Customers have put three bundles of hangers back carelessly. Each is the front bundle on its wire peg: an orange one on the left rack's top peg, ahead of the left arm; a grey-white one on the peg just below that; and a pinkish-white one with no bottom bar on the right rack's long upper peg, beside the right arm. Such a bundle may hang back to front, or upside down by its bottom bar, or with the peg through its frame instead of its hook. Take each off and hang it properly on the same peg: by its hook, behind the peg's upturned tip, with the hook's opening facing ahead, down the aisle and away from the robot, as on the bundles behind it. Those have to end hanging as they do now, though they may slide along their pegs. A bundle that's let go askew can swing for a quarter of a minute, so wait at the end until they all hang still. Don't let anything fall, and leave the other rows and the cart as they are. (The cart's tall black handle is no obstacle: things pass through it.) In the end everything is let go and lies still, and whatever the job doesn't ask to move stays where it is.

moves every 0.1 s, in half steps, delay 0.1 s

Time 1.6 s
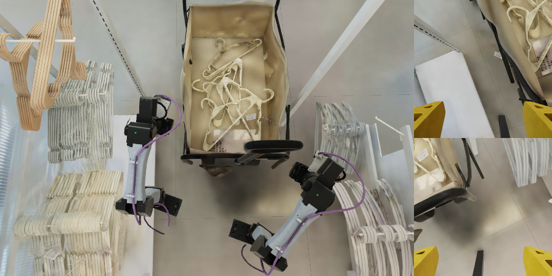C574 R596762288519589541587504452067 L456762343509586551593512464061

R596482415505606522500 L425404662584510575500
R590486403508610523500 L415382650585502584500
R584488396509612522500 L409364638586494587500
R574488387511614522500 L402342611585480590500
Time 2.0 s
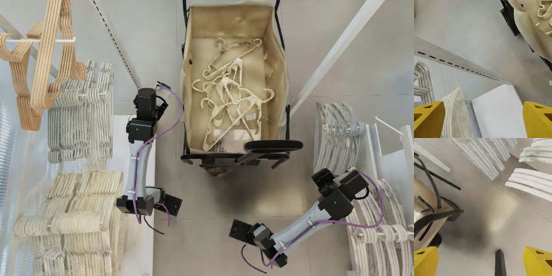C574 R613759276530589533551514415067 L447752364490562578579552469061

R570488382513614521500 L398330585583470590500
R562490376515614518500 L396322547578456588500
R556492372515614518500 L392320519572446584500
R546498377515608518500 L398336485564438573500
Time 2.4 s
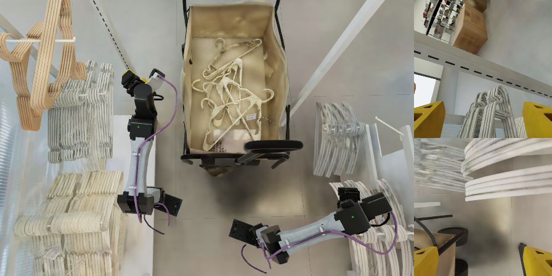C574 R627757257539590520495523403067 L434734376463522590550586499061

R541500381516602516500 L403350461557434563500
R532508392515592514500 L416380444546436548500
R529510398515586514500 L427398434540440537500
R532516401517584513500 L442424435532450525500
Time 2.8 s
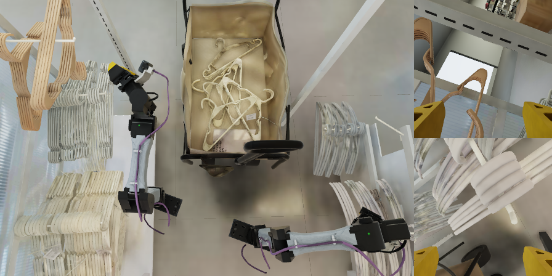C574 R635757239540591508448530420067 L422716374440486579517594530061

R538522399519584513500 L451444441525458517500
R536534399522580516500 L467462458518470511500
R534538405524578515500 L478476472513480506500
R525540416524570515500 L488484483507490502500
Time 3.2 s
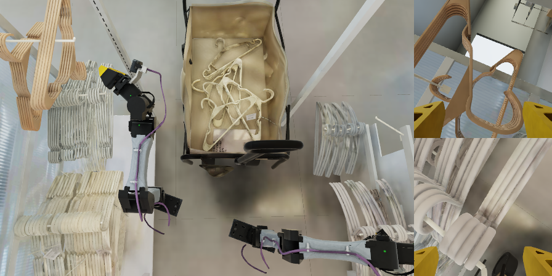C574 R643761222537593500419532450067 L417708367429473565502591541061

R518540427522562516500 L496488489503496501500
R510534442519552513500 L497492492
R504530454516542511500 L497492492
R496518476514528510500 L497492492
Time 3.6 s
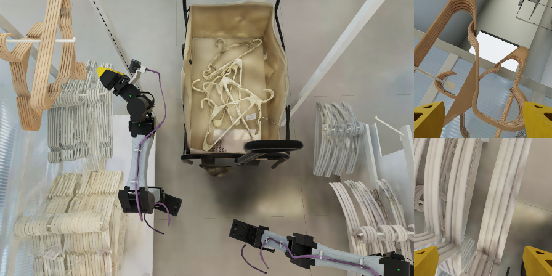C574 R647768209531595497407529480067 L416708366427472563501591542061

R495508491509518508500 L497492492
R496500501505508503500 L497492492
R496496506503504501500 L497492492
R494498506 L498492494
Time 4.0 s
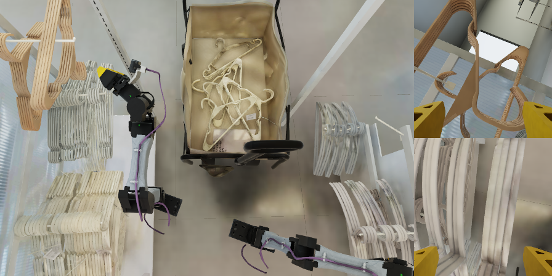C574 R648769206530595497405529487067 L416708366427472563501591542061

R491498505 L498492494
R492498503 L498492494
R492498503 L498492494
R493498504 L498492494
R491498505 L498492494
R491498505 L498492494
R493498504 L498492494
R493498504 L498492494
R492498503 L498494494
R492498503 L499494496
R491498505 L499494496
R491498505 L499494496
R490526508503506514500 L499494496
R487554511504508526500 L499494496
R489576512505510534500 L499494496
R494590513503508539500 L501494496
R491590511501508540500 L501494496
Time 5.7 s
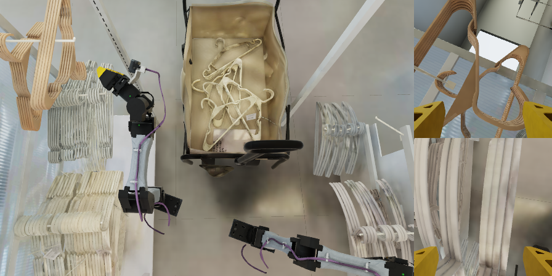C574 R648774207524597499403524490067 L416708365427472562500591541061

R488582508499506536500 L501494496
R483572506497506535500 L501494496
R481566506496506533500 L501494496
R472564505496504533500 L501494496
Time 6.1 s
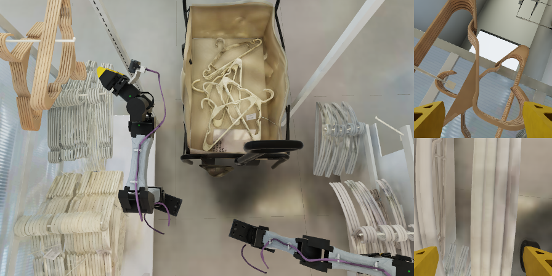C574 R649784209512599500401512491067 L416708365427472562500591541061

R462562506499504534500 L501496497
R465554501497504530500
R470550499496504527500
R477538499496504520500
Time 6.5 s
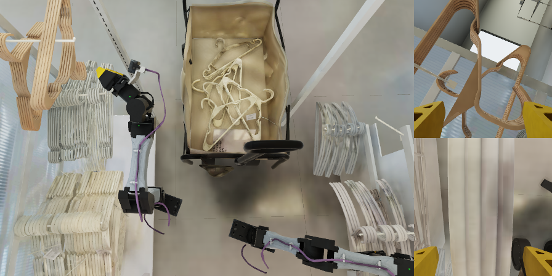C574 R646792210500600501400500491067 L416707365427471562500591542061

R481528500495504516500
R487518500496502512460
R487514500496502512460
R485514499496502512460
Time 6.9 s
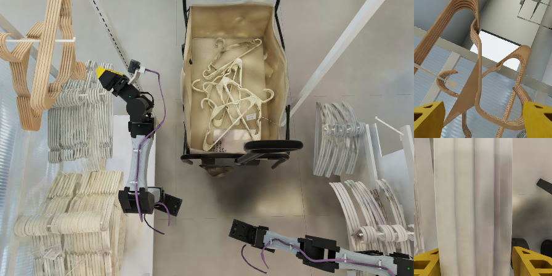C574 R646794210498600501400498492044 L416707365427471562500591542061

R485514499496502512460
R485514499496502514460
R485514499496502514461
R494486502499500503490
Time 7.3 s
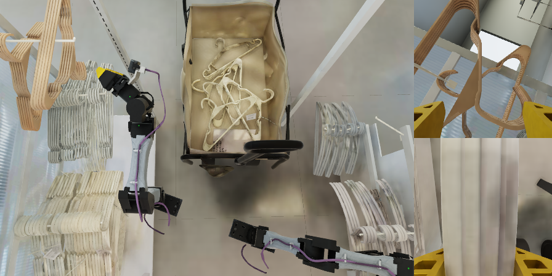C574 R646794210498600501400498492040 L416707365427471562500591542061

R506460504501498491490
R509436503502498480490
R510418505503500476490
R477436508504500486490
R447452511505500496490
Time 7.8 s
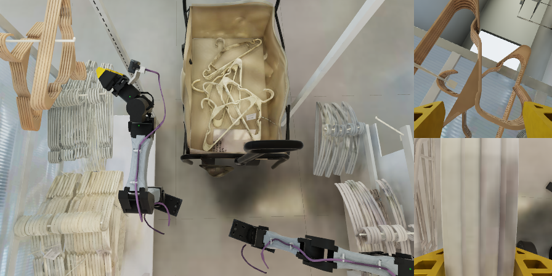C574 R649789209506600499401506491040 L416707365427471562500591542061

R420464512506498504490
R408470509504498507490
R407472506504498507490
R407474506503500508490
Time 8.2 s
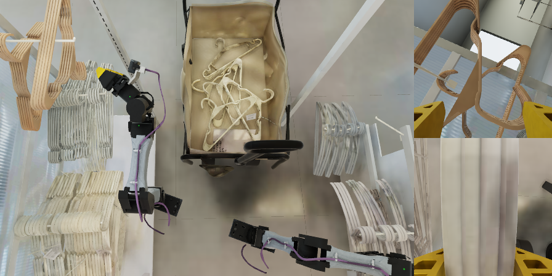C574 R642787210505600499401505491040 L416707365427471562500591542061

R415472503500496506490
R420472501497492503490
R440450503492470494490
R458428508485452486490
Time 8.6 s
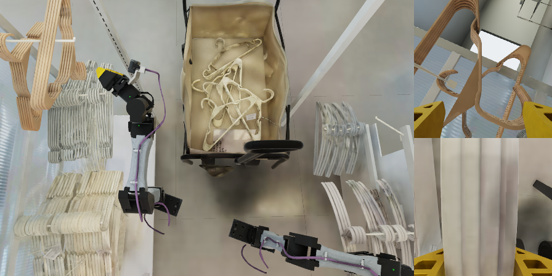C574 R633785210504600499401504491040 L416707365427471562500591542061

R478408511477430474490
R488394515470414468490
R501384521462402462490
R512380523456398456490
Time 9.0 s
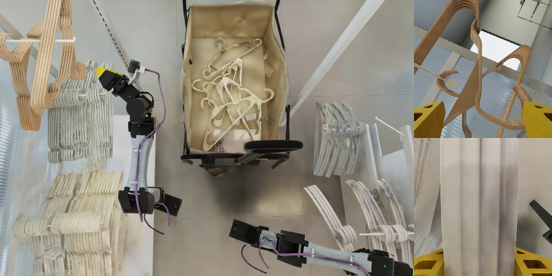C574 R631777210514599494407511465040 L416707365427471562500590543061

R515388525454402458490
R518396523453410461490
R516406524454418465490
R515412525455422466490
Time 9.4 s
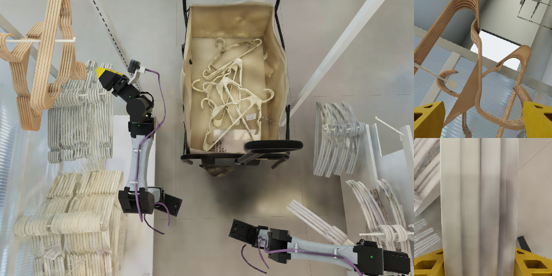C574 R633762216537592490441515421040 L416707365427471562500590543061

R508422529456424470490
R504426530458426474490
R494444538460424482490
R486460540463422489490
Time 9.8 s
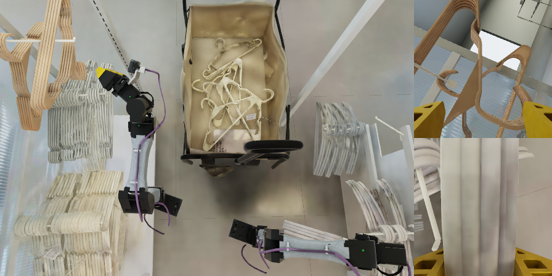C574 R634756221548587491476504403040 L416707365427471562500590543061

R470482548464418499490
R454500553465412509490
R440518554466408520490
R430528549466408526490
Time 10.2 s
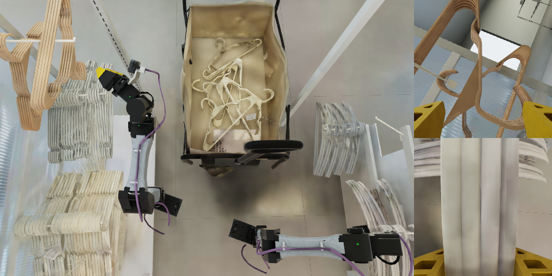C574 R632755228549587496515487402040 L416707365427471562500590543061

R427534541470412529490
R428534537472416528490
R441534530475418525490
R453534528477420525490
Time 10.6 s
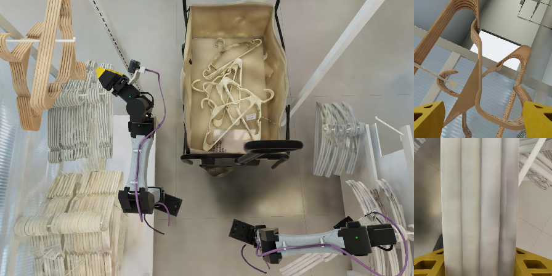C574 R626761234537593501551480417040 L416707365427471562500590543061

R463536527478420522490
R471540527478420522490
R476550523475418525490
R480554517473418528490
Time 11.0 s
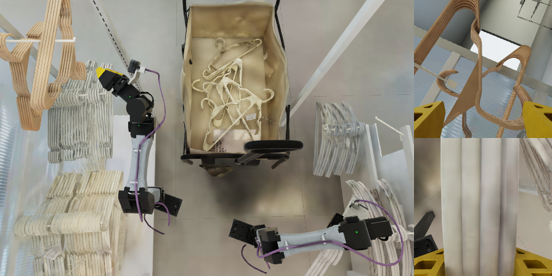C574 R622767240527596503583478448040 L416707365427471562500590543061

R489556510471420527490
R495554504470422525490
R499548498473428520490
R504544492474436517490
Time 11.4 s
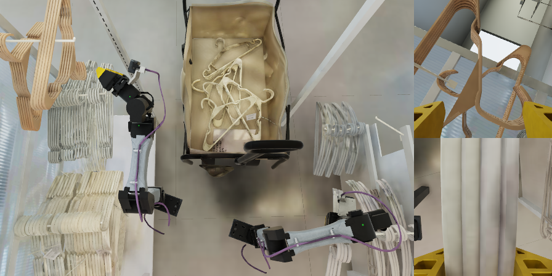C574 R622776243515599501598486484040 L416707365427471562500590543061

R508536491477446512490
R511528490480456509490
R508518491485470505490
R501510489486480503490
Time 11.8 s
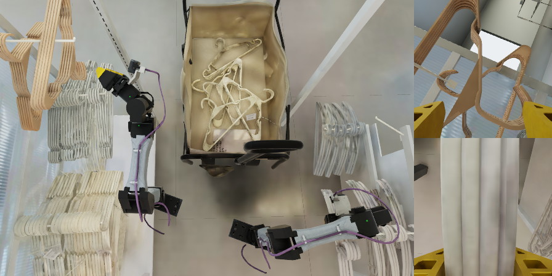C574 R623781243509600497599491509040 L416707365427471562500590543061

R496504493492488503490
R492500496497494503490
R492498496
R492500496
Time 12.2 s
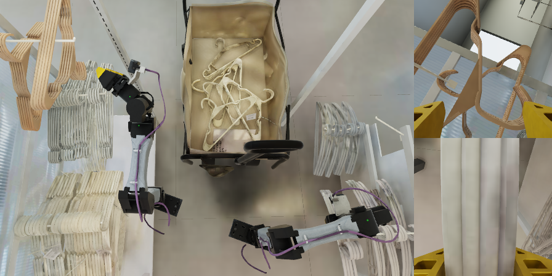C574 R624782243510599497599491514040 L416707365427471562500590543061

R492498496
R492498496
R492500496
R492498496
R492498496
R492498496
R492498496
R492500496
R492498496
R492498496
R492498496
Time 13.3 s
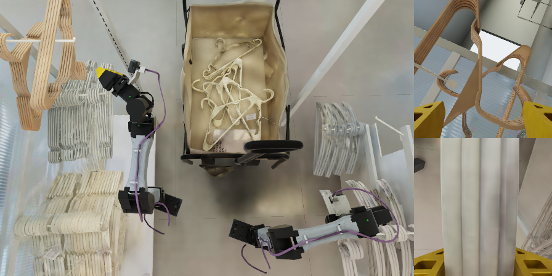C574 R624782243510599497599491514040 L416707365427471562500590543061

R518492496498498501490
R541486497497498499490
R558488497
R562492496
R556496492
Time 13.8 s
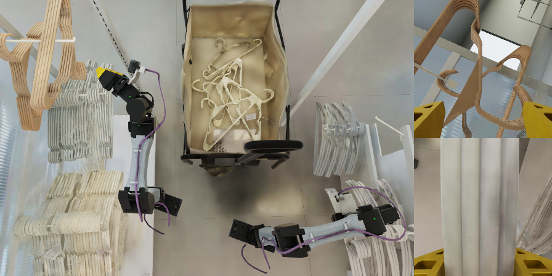C574 R632781245512599497598489516040 L416707365427471562500590543061

R554494492
R542492505
R530492515496502501490
R514490529493504498490
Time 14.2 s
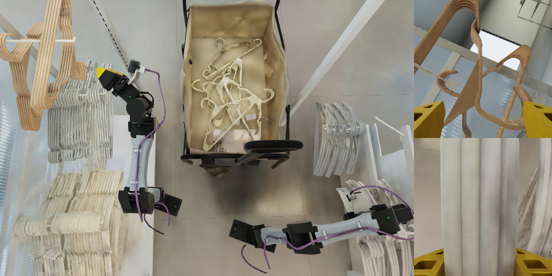C574 R641781245513599497598488516040 L416707365427471562500590543061

R502488537492504496490
R494492546493506498490
R494500544494508500490
R490518535494510508490
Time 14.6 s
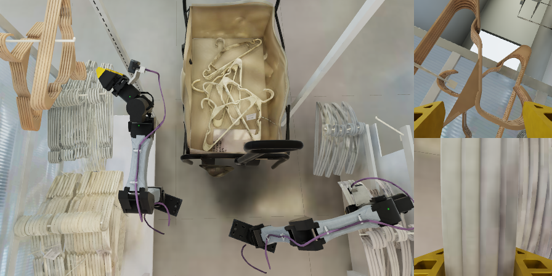C574 R644780253516599497597485519040 L416707365427471562500590543061

R489530531497510516490
R489542516497510522490
R485550511497506524490
R482548504499504523490
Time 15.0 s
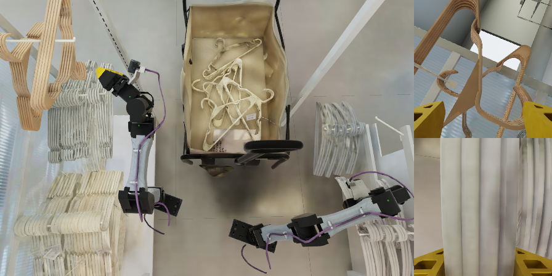C574 R644784257511599495598490517040 L416707365427471562500590543061

R477546495498504526490
R482534491499504517490
R486526490501502508490
R488522489
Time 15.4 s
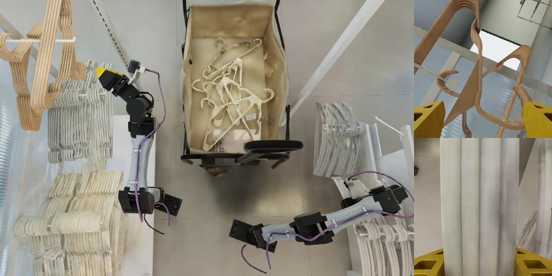C574 R643791258502600495598499517040 L416707365427471562500590543061

R497516491
R502500493504502494490
R499494496504502494490
R496500499504502499490
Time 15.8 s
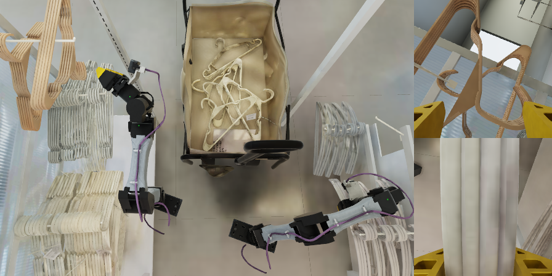C574 R643795256500600494599501517040 L416707365427471562500590543061

R494508502501502504490
R494508502
R494506502
R494506500
R494506500
R494506500
R494506502
R494506502
R494506502
R494506502
R494506502
R494506502
R494506500
R494506502
R494506502501500504517 L481488519500502500500
R494506502501500504517 L462476538502504499500
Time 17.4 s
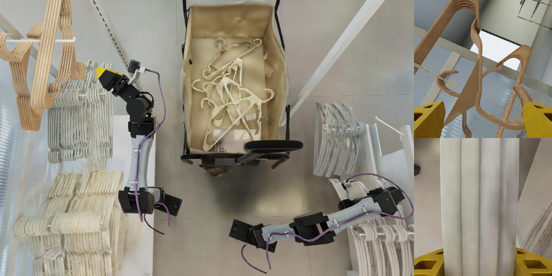C574 R643795256501600494599500516040 L416707365427471562500590543061

R494506502501500504516 L443470557501506502500
R497504503 L435482572495510504500
R494484508 L441494581489514504500
R491466511501502502500 L446498583488514502500
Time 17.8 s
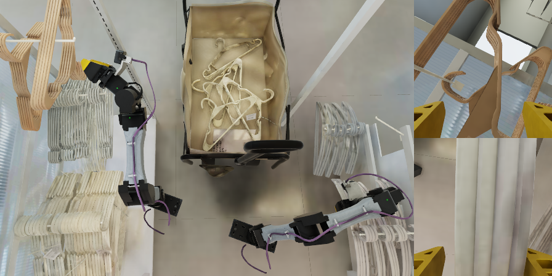C574 R642796256500600494599501516056 L405699369425467557498588548061

R494426515502504487500 L453500579488516502500
R497396516504504473500 L457502573490514501500
R490400554513498470500 L461508568489514499500
R486406585523494467500 L466510562489512499500
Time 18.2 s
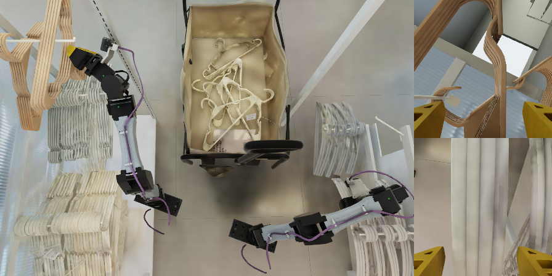C574 R644788260506600497599494516056 L396695378426466558498588548061

R473416623535486472500 L472514556489512499500
R470426651544482475500 L477516550489510499500
R485440614539488479524 L486520540489510497460
R499448568529496480524 L494522532489508497460
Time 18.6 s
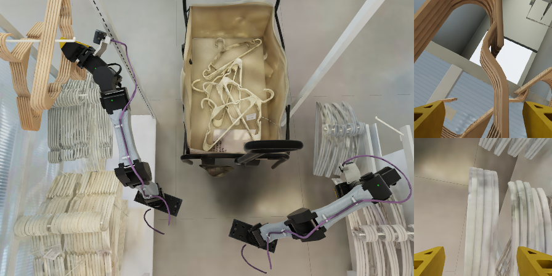C574 R639782274513599507596486524056 L391693382427466560498588547061

R508452525520504483512 L498524526491508497460
R513454506514506485500 L497522522493508498479
R509456503512506485500 L497514518496506499493
R509458503512506485500 L500506513497506503500
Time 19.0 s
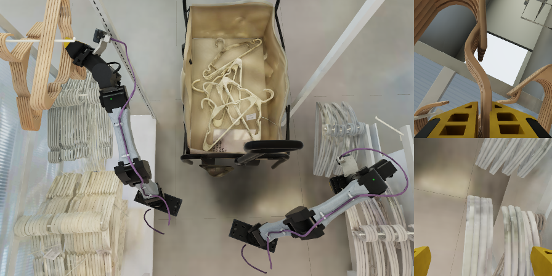C574 R638781283514598515595483527079 L390695385427470561500590544005

R509458503512506485500 L501508515496506501500
R509458503512504485500 L501506515496506501500
R465434602539484483500 L503484509499506504497
R420410704566464482500 L506462504502506506497
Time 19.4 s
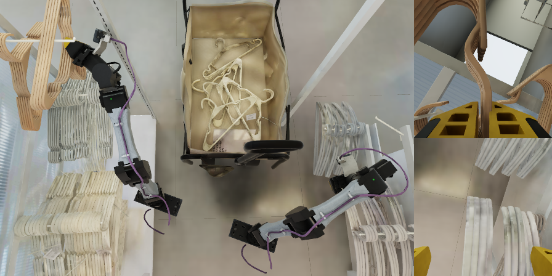C574 R638781284514598516595482526079 L390695385427470561500590544004

R393400730573456484500 L508442497504508507497
R385400711573456491500 L509426489507508508497
R399404658565466497500 L511432482507508508497
R408404630559472499500 L510446480504506507497
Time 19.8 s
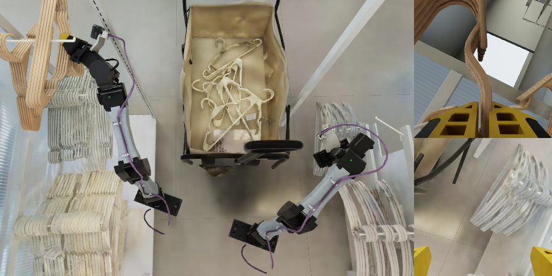C574 R622774313509591541586472542079 L390690385427469561500589545004

R392400620558470502500 L513470458502506506497
R373392620558466504500 L520480432502506506497
R361384607559462506500 L530490395502506506497
R361380595559462508500 L544478359509506508497
